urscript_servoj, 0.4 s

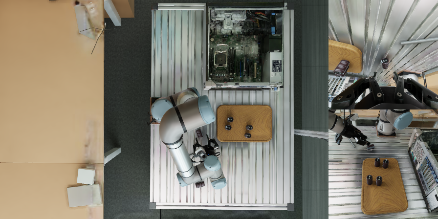R joints 22 -80 125 -87 -88 183, 219 -151 74, -22 71 -67, -95 -30 0, 58. Camera 52 -37 2010, -2 2 -100, 100 1 -2
servoj([0.3817, -1.3949, 2.1739, -1.5137, -1.5306, 3.1985])
rq_move(86)

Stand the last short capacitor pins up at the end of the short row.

servoj([0.3838, -1.3520, 2.1776, -1.5294, -1.5371, 3.1872])
